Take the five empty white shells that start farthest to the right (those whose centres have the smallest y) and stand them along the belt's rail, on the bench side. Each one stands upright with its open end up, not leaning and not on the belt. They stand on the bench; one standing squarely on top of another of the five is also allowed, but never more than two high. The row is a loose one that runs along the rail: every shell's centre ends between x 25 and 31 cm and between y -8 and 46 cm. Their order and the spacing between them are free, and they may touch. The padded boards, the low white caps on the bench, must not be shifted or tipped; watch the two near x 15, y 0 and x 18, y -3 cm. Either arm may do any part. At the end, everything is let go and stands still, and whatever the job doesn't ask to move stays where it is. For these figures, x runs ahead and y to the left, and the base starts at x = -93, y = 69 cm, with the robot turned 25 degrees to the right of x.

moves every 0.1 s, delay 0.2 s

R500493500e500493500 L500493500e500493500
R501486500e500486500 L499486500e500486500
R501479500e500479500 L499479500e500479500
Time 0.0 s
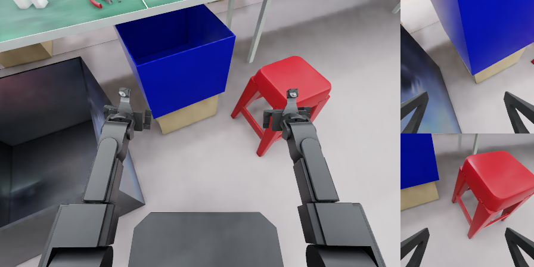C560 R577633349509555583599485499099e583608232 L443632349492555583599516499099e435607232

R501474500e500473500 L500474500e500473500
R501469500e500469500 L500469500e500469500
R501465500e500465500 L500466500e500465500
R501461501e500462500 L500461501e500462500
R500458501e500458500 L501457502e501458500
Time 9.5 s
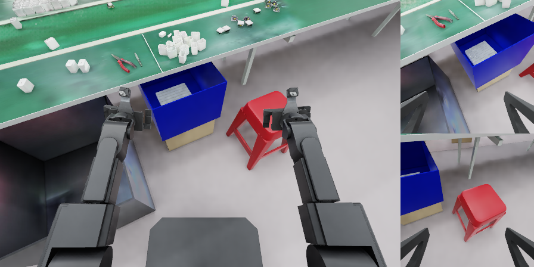C560 R573632351508555583599486500099e580608234 L439632349491555583599516500099e432607232

R499489500e500488500 L500488500e500488500
R499491500e500491500 L500491501e500491500
R499495500 L500494501
R499497501 L500496501
R499498501 L500497501
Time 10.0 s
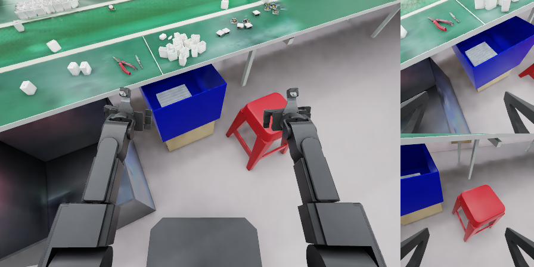C560 R573635354509555583599486499099e578610237 L439634354492555583599516499099e431610237

R499498500 L500497501
R499498500 L500498501
R499498501
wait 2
B505499503
B510498505
B515497507
B518495507
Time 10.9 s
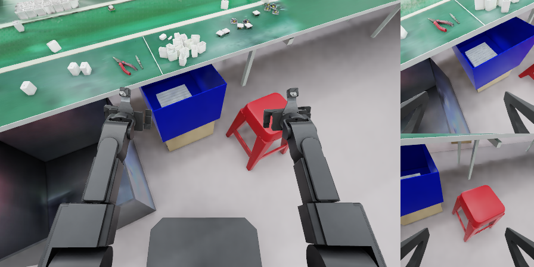C560 R573635354509555583599486499099e579610238 L439634354492555583599516499099e431610237

B519495508
B519494508
B519494508
B519494508
B520494508
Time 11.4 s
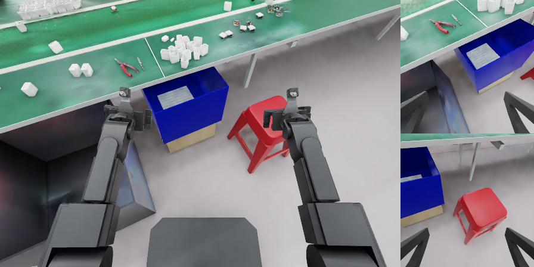C560 R569630356509555583599486499099e575605239 L435629356492555583599516499099e428605239

B520494508
B520494509
B520494509
B519494508
B519494508
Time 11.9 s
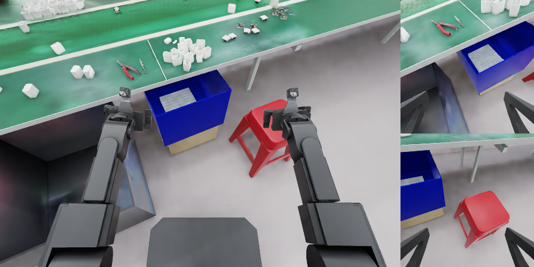C560 R577632355508555583599486500099e584607238 L443631353491555583599516500099e437607235

B519494508
B519494508
B519494508
B520494508
B520494508
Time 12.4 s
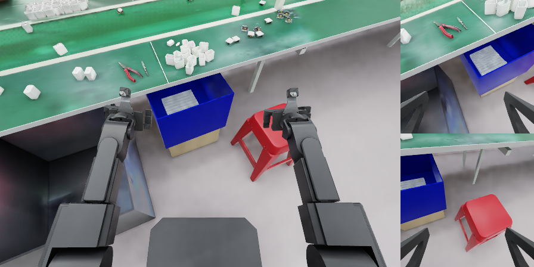C561 R575633351509555583599486498099e580608234 L441632351492555583599516499099e433608234

B520494508
B520494508
B519494508
B519494508
B519494508
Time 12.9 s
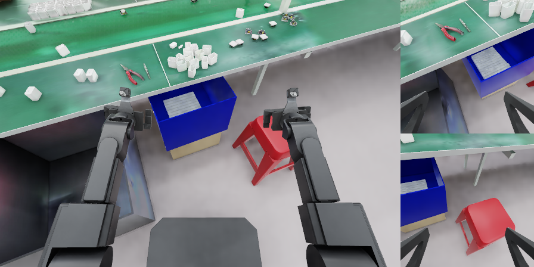C561 R577632350509555583599486499099e584608233 L443632349492555583599516499099e436607232

B519494509
B519494508
B519494508
B519494508
B519494508
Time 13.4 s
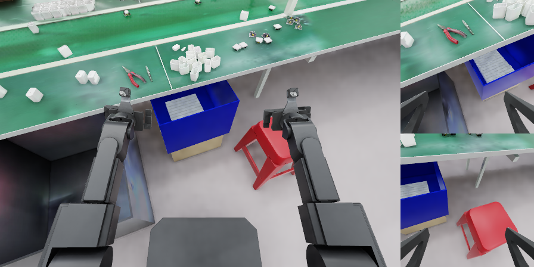C560 R573634349510555583599486498099e579610232 L439634350492555583599516498099e431609233

B519494508
B520495508
B520495509
B520494508
B519494508
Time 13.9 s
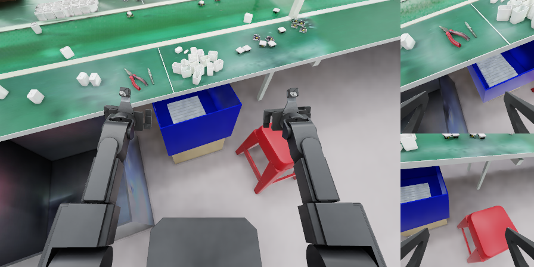C560 R574634350509555583599486499099e580610233 L441634349492555583599516499099e433609232

B519494508
B519494508
B519494508
B519494508
B519494508
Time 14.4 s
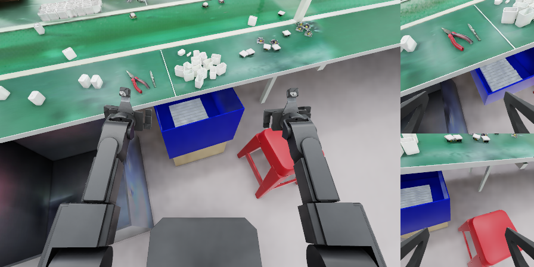C560 R572633352509555583599486499099e577608234 L438632352492555583599516499099e430608234

B519494509
B520494508
B520494508
B520494508
B519494508
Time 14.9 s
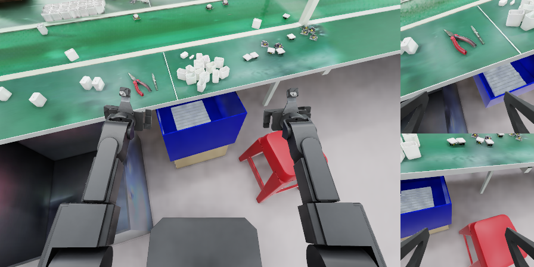C561 R576633348509555583599486499099e583608231 L442632347491555583599516500099e435608230

B519494509
B519494509
B519494508
B519494508
B519494508
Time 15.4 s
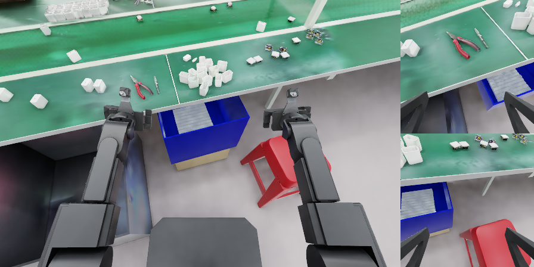C561 R573633349509555583599486498099e579608232 L439632349492555583599516499099e431608232

B519494508
B519494508
B519494508
B519494508
B519494508
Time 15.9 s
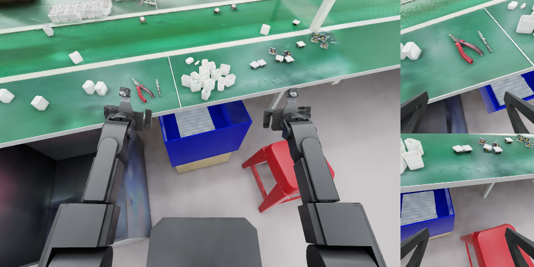C561 R573632351509555583599486499099e580608233 L440632350492555583599516499099e432608233

B519494508
B519494508
B519494508
B520494508
B520494508
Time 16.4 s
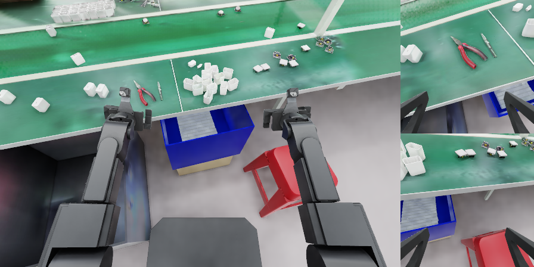C561 R575629353509555583599486499099e582604236 L441628352491555583599516500099e434604235

B520494509
B519494509
B519494509
B519494508
B519494508
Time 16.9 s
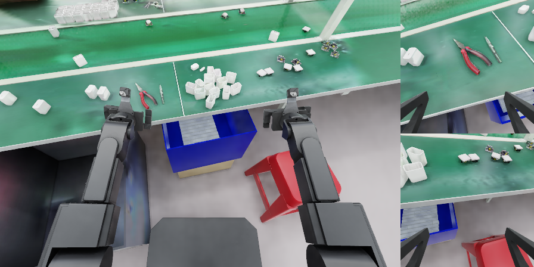C560 R575632354508555583599486500099e583607237 L441631352491555583599516500099e435607234

B519494508
B519494508
B519494508
B519495508
B519495508
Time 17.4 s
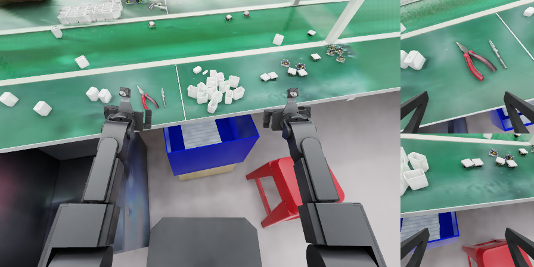C560 R579629353510555583599486498099e583605236 L445629354493555583599516498099e436604237

B519495508
B519495508
B519495508
B520495508
B520495508
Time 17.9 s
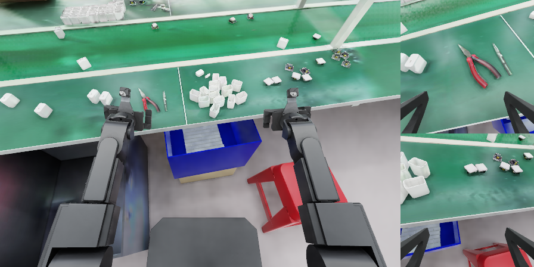C560 R574632351509555583599486499099e580607233 L440631350492555583599516499099e433607233

B520495508
B520495508
B520496508
B519496508
B519496508
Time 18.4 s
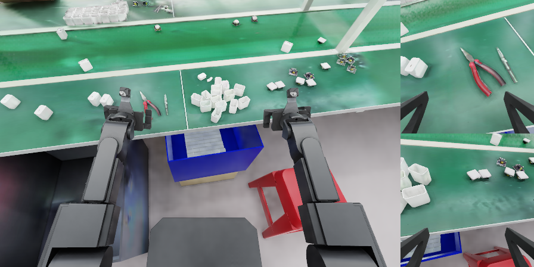C560 R574633352508555583599486499099e581608235 L440632351491555583599516500099e433608234

B519496508
B520497508
B520497508
B520497508
B520496509
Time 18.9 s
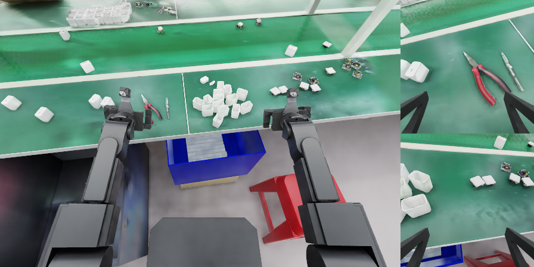C561 R571634352508555583599486500099e579610235 L437634349491555583599516501099e432610232

B520496509
B520496508
B520496508
B520497508
B520497508
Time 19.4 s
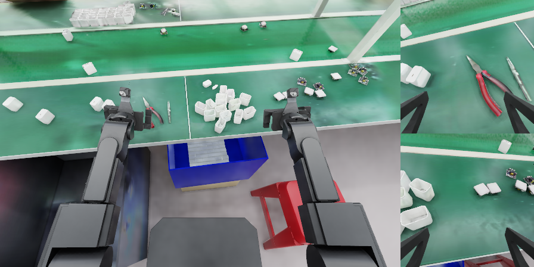C560 R572631351510555583599486498099e577606234 L438630352493555583599516498099e430606234

B520497508
B520496508
B520496508
B520496508
B520496508
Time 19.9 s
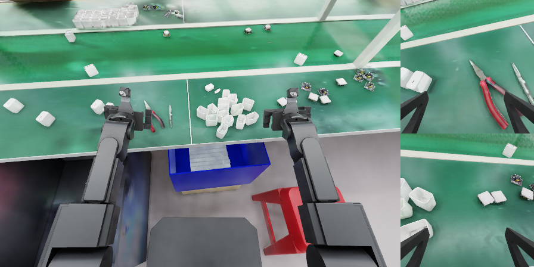C560 R575633357509555583599486499099e581608240 L441632357492555583599516499099e434608239

B520496509
B520497508
B520497508
B520497508
B520496508
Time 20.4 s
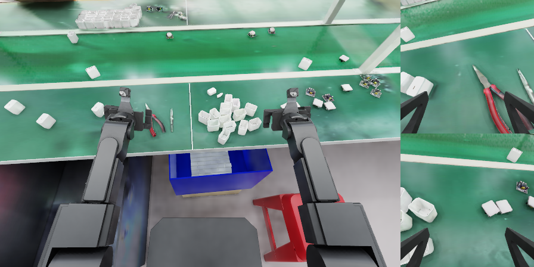C560 R574632351509555583599486498099e580608234 L440632351492555583599516498099e432608234

B520496508
B519496508
B519496508
B519496508
B520497508
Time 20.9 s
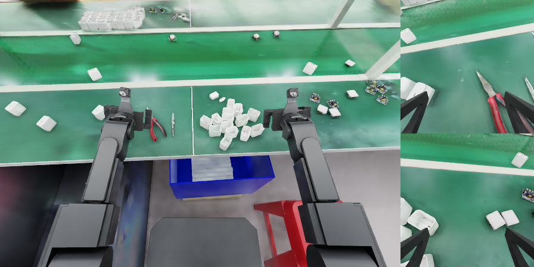C560 R575632351509555583599486499099e581608234 L441632350492555583599516499099e434607233

B520497509
B520497508
B520496508
B520496508
B520496508
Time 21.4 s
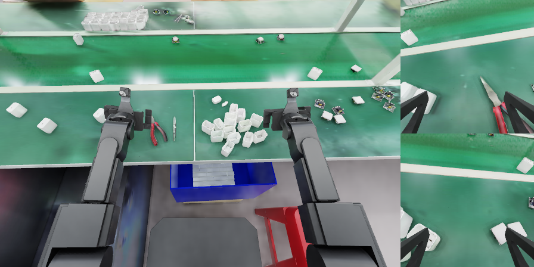C561 R572633352509555583599486499099e578609235 L438633351492555583599516499099e431608234

B520496508
B520496508
B520496508
B515498506
B510499504
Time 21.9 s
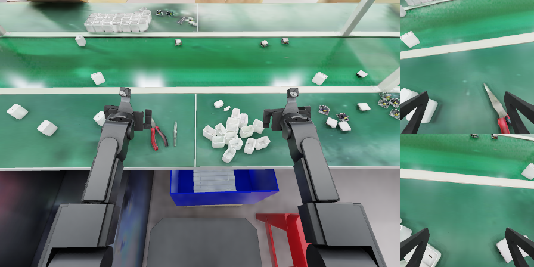C561 R572634353509555583599486499099e578610235 L438634352492555583599516499099e430609234

B506500502
hold
hold
hold
hold
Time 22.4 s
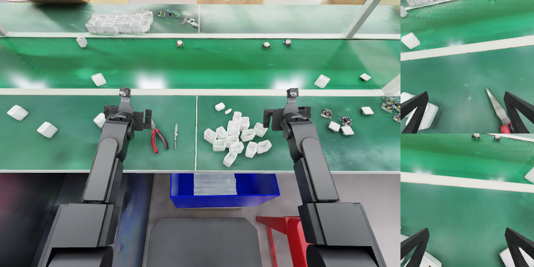C560 R575629355510555583599486498099e581604238 L441628356493555583599516498099e432604239

R494498494497488497460
R489496488493476495460
R497491484493472492460
R499490484494472491463
R493492484493471491478
R490493486493471492493
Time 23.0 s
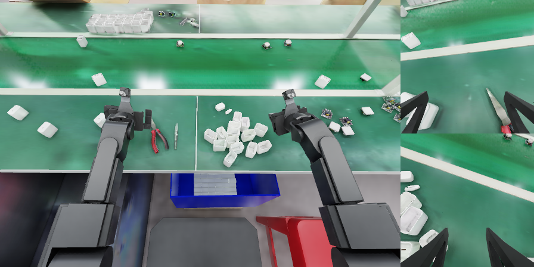C560 R570628350486563577593482531042e593599238 L441628356493555583599516498099e432604239

R492489490494472492500
R494490490493472492500
R494495488492472492500
R497497488492473492500
R496499488492473492500
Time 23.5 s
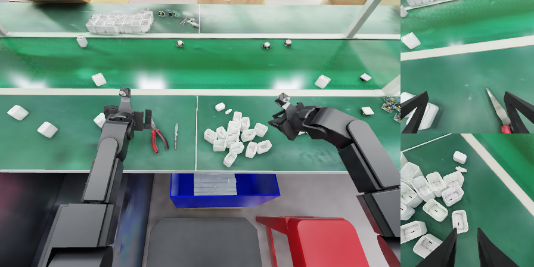C560 R562625341458575552560479578026e610588246 L441628356493555583599516498099e432604239

R497500488492473492500
R496504488491473492500
R497507489491474492500
R498512492491474492500
R498516494491473492500
